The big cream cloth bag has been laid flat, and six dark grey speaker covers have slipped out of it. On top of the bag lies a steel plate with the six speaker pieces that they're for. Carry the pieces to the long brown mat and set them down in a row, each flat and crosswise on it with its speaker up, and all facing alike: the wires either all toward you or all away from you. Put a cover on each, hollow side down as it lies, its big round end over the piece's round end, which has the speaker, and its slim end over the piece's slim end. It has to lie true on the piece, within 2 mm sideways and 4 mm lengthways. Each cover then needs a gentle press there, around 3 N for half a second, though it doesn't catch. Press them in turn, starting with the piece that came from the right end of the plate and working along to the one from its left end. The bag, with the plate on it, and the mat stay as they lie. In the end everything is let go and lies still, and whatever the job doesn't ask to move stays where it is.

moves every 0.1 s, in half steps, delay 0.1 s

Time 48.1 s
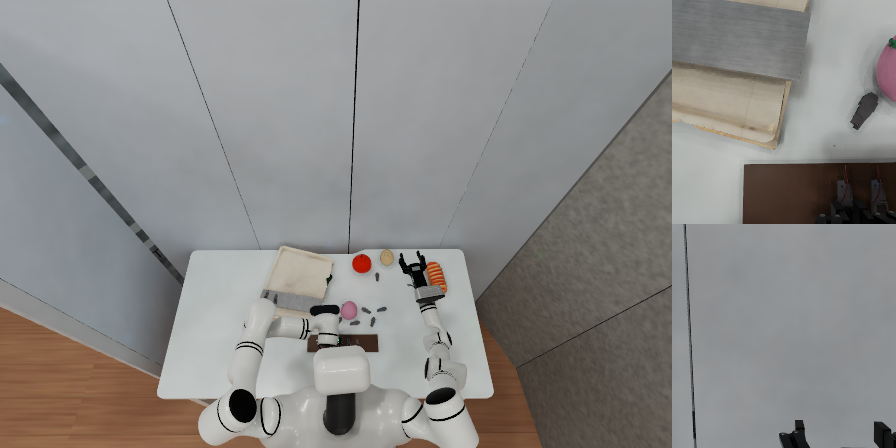C557 R567808414480497598598509520063e571771300 L492849340500598518600500502013e445743326

L504514498500498500490
L504514498e503520488
L502510498e499520488
L498510498
L498504500
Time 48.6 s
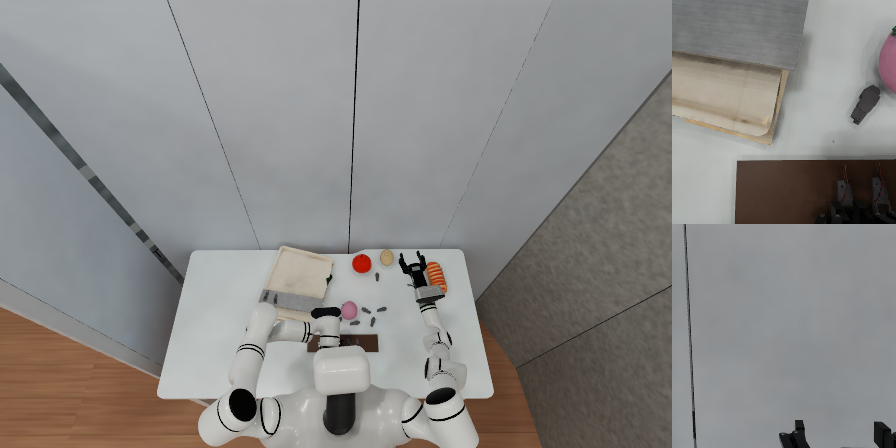C557 R567808414480497598598509520063e571771300 L493852340500598518600500503013e446746324

hold
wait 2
L500500502500498500514
L500500502500498500510
L500500502500500500507
hold
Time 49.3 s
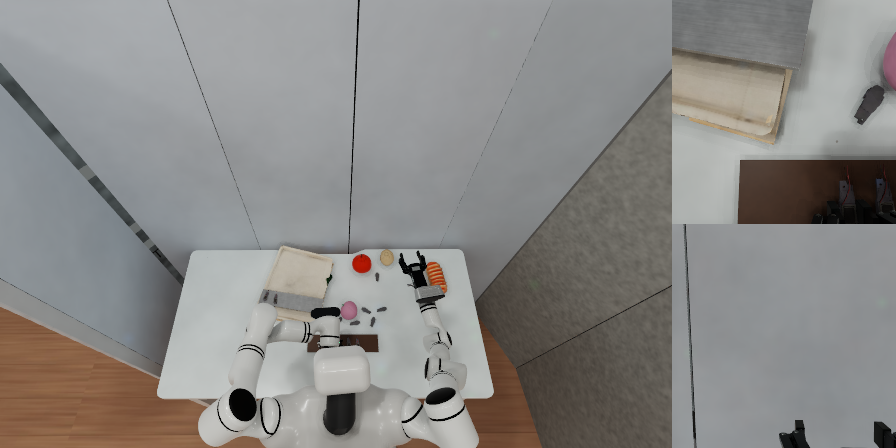C557 R567808414480497598598509520063e571771300 L492852340499598518600500503020e446746324

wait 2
L502498500
L502492500
L500480502
L495470508
L476458522500500500507
L457448532500502500507
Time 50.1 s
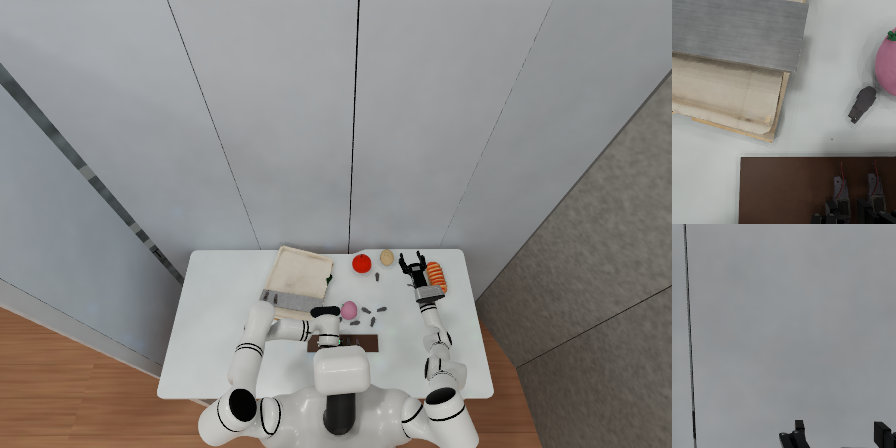C557 R567808414480497598598509520063e571771300 L492847339501599516600499502024e442742325

L431440548500500500500
L421438549
L423448551
L432460544500498500500
L440466537
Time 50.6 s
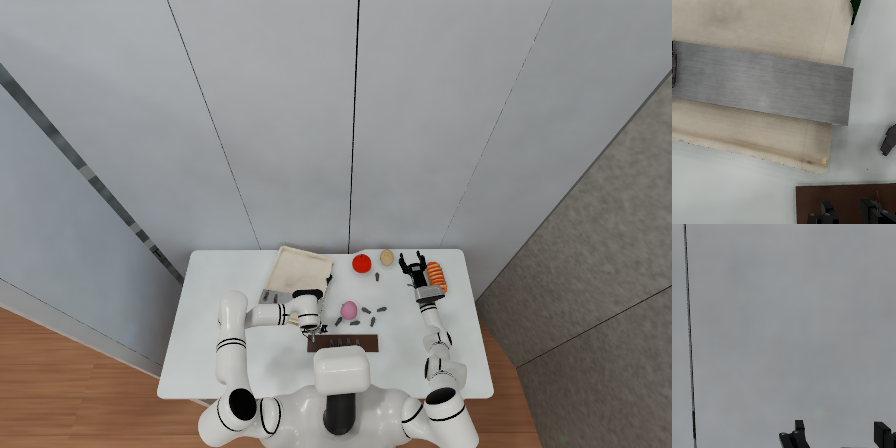C557 R567808414480497598598509520063e571771300 L477835349501599515600499500028e428733328

L438472539500498498500
L436478540
L432482540498498500500
L434490538
L436498540
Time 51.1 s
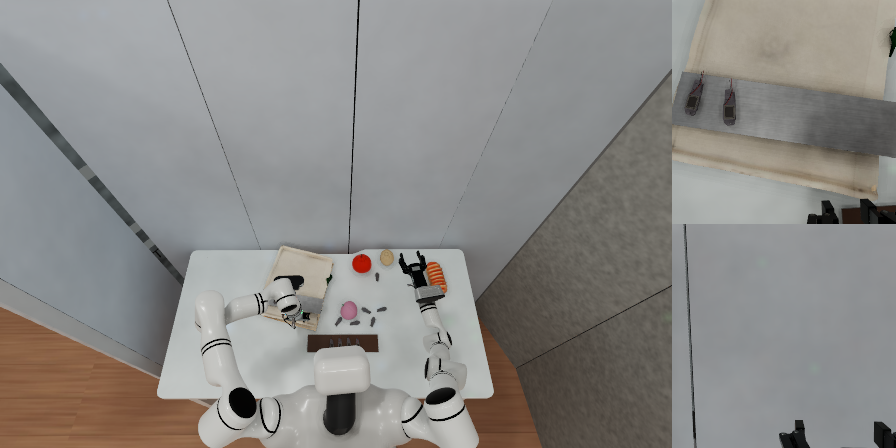C557 R567808414480497598598509520063e571771300 L462829357502599514600498499028e416727325

L436502538498498498500
L438508537
L441514533
L452514526498498500500
L464510523
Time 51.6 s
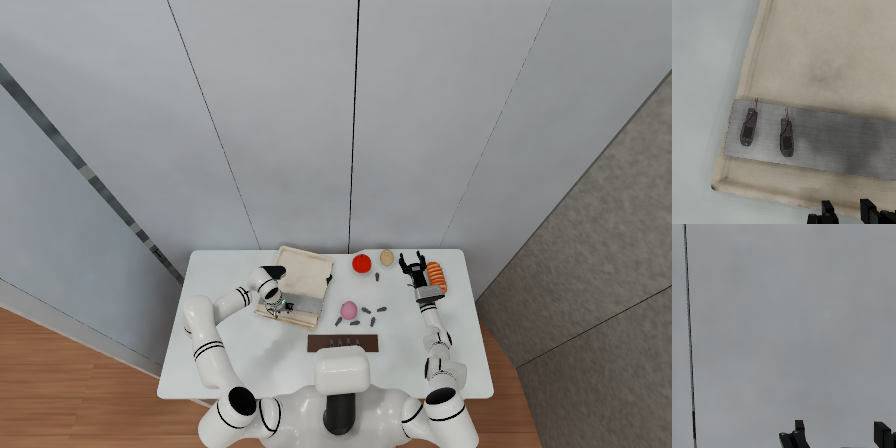C557 R567808414480497598598509520063e571771300 L446831367503599512600497498028e411727322

L474508518
L481508512
L483508511
L487506509500500498500
L489506507
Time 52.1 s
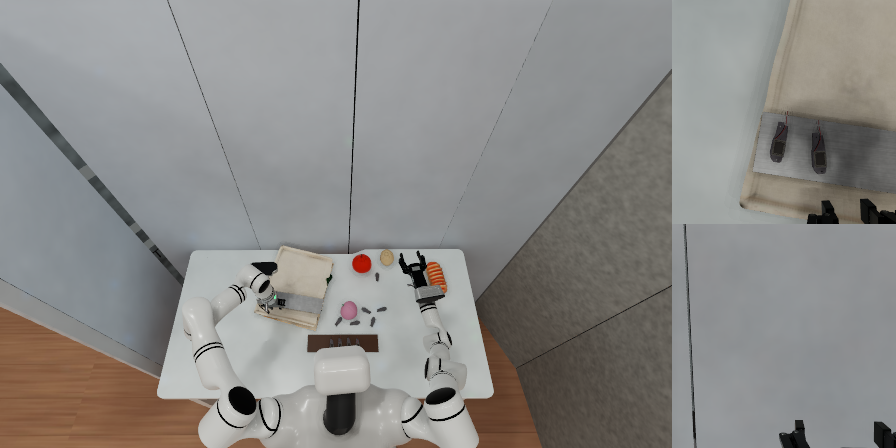C557 R567808414480497598598509520063e571771300 L440833371503599512600497499028e410728321

L489506507
L491504507
L491504507
L493502505
hold
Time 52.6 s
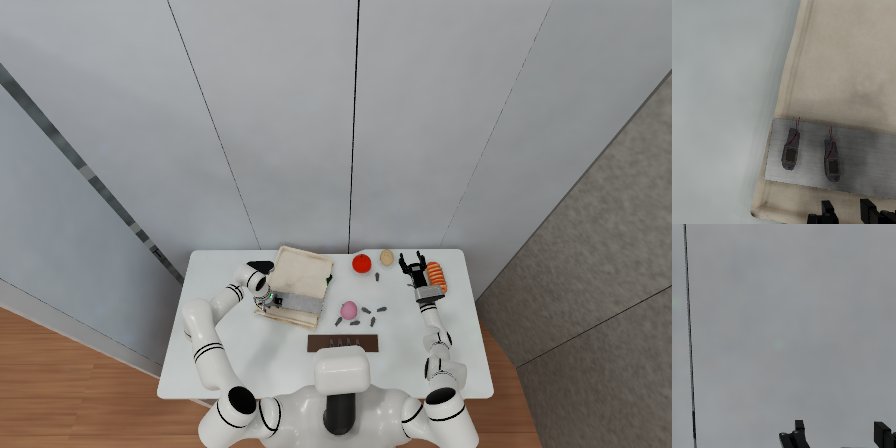C557 R567808414480497598598509520063e571771300 L437835372504599512600497499028e411730321

hold
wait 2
L501504514
L502508526
L505512531
L508516527
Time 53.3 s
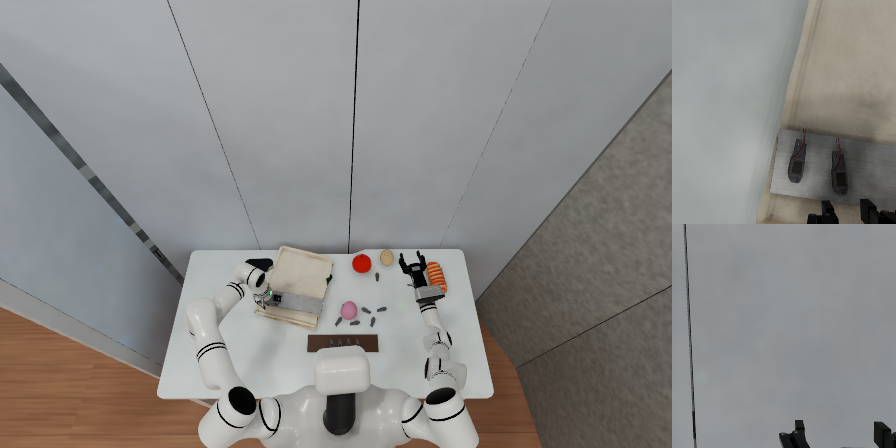C557 R567808414480497598598509520063e571771300 L437836377504599512600497499028e414731322

L506514521
L509510517
L507508515
L505506509
L506506505
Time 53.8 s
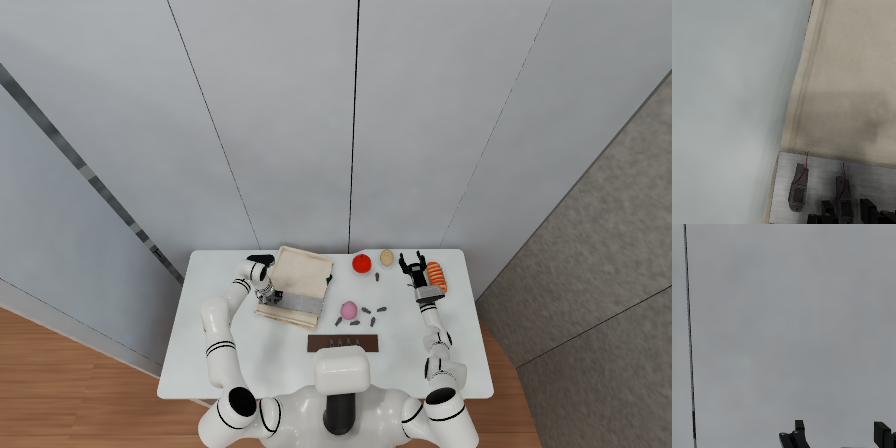C557 R567808414480497598598509520063e571771300 L437839381504599512600496499028e420735325

L504508502
L504508502498500500494
L504508502498500500494
L506506501500500500491
L506504501500502500494
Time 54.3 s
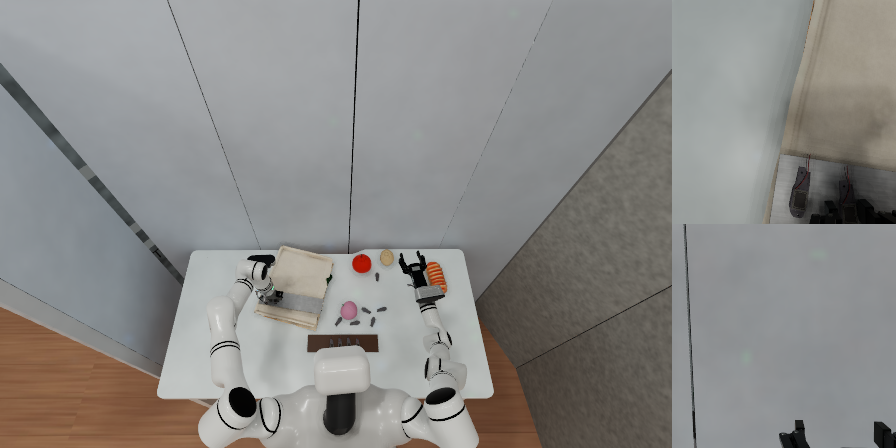C557 R567808414480497598598509520063e571771300 L438841381504599511600496499021e423736325

L500502500500502500494
hold
L500502500500500500484
L500502500500500500485
L500500500500500500488
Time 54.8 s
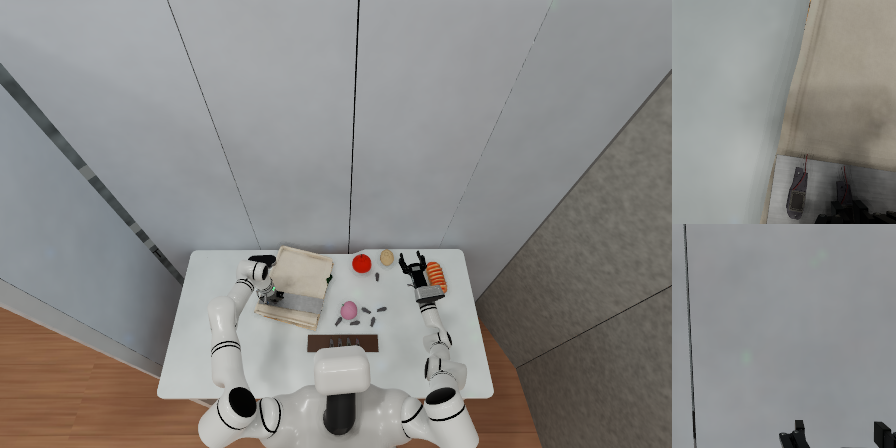C557 R567808414480497598598509520063e571771300 L438842381504599511600496499013e423736325

L500500500500500500488
L500500500500500500488
hold
L500486500
L502474498
L514460483504498502490
L531454467
L538460461
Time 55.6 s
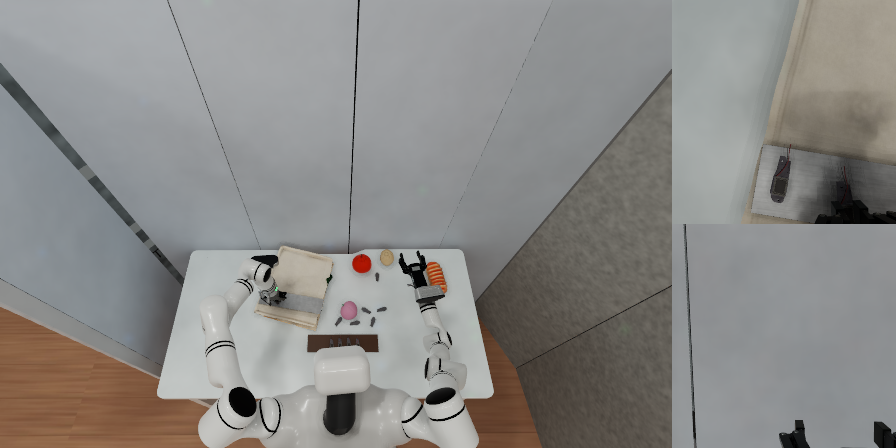C557 R567808414480497598598509520063e571771300 L444835376504599512600496500013e418732325

L533468463504502504490
L540474459
L524480478
L526488478504500502490
L537494465
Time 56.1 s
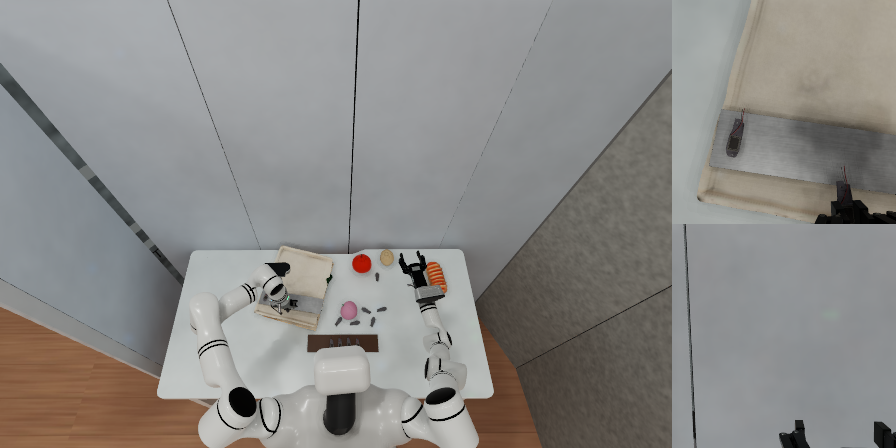C557 R567808414480497598598509520063e571771300 L453830367502599514600498501013e415727324

L554494457
L530496475
L532504475502502502490
L539512463
L558516453
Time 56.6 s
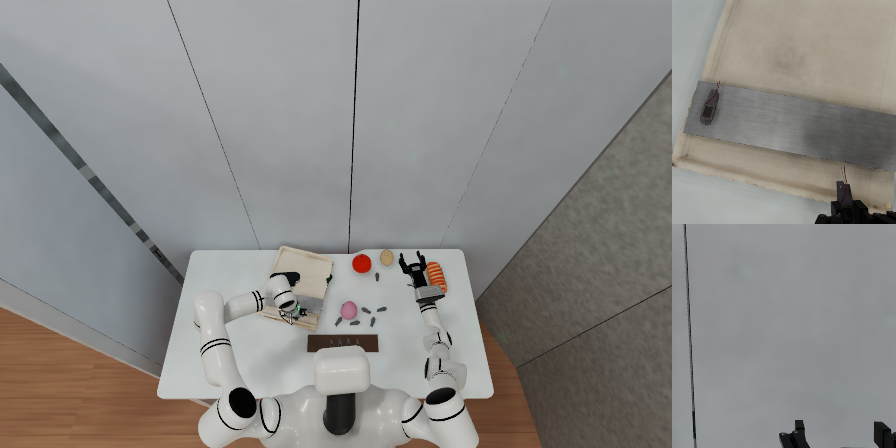C557 R567808414480497598598509520063e571771300 L464831358501599515600498502013e418727326

L535510473502504502490
L532518475
L539528467
L552534454
L535520473502502500490
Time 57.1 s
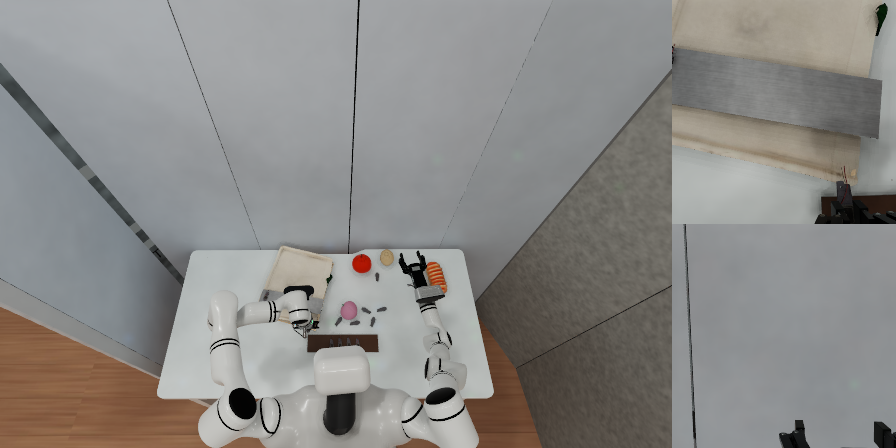C557 R567808414480497598598509520063e571771300 L474837349501599516600499501013e425733327

L530524475
L533534473
L539536465
L532528475
L520526484
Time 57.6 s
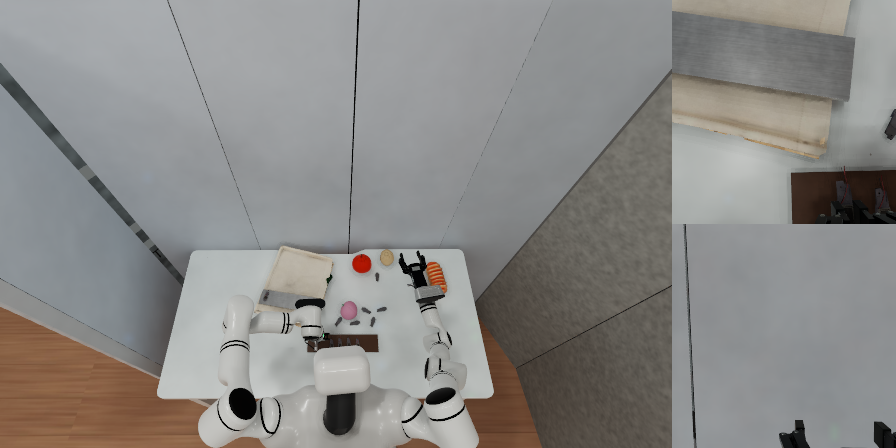C557 R567808414480497598598509520063e571771300 L481843342501599516600499501013e432739326

L511526491502500502490
L507524495
L507520495
L504516496
L504514496e499524486
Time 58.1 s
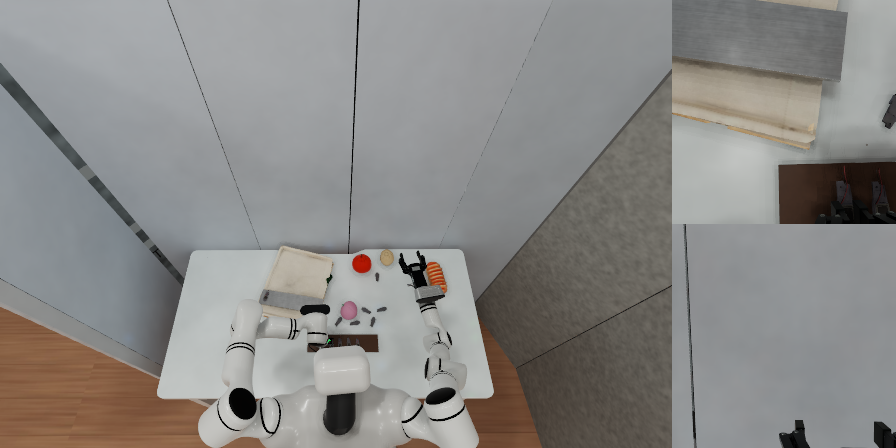C557 R567808414480497598598509520063e571771300 L484849340500599517600500501013e437744325

L502514496e499526486
L499516494
L500510498
L500508500
L498506500
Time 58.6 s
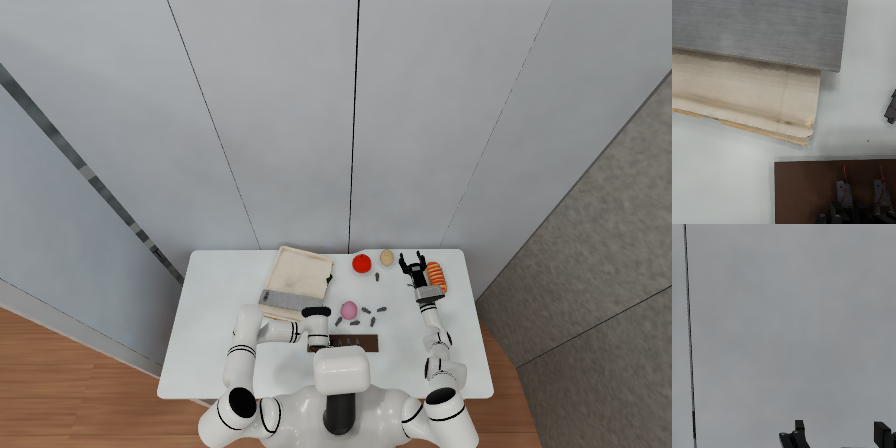C557 R567808414480497598598509520063e571771300 L485852340500599517600500501013e437747323

hold
hold
hold
L500500502502500500514
L500500502502500500510
L500500500500500500507
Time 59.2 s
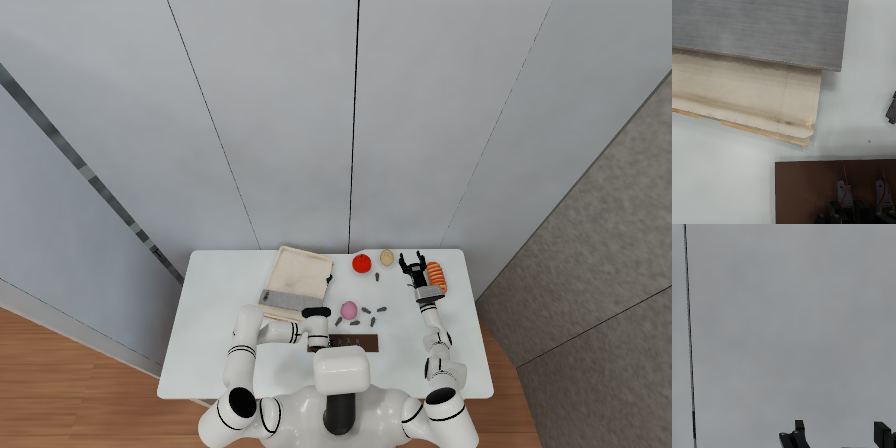C557 R567808414480497598598509520063e571771300 L484852340499598518600501501019e437747323

hold
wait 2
L502496498
L502492498
L500480502500502500500
L495470508502504500500
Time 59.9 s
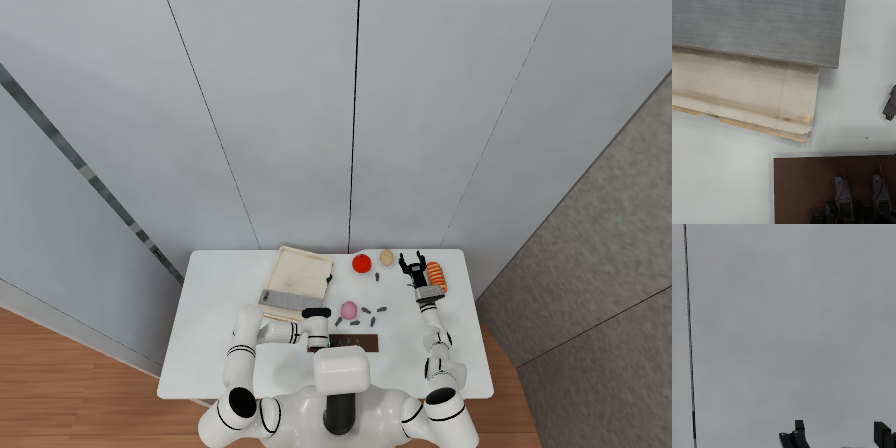C557 R567808414480497598598509520063e571771300 L485851339500599517600500500022e435745323

L472458524502508498507
L447452535502508498507
L421446551502504500500
L415444555502504500500
L417454553502504500500
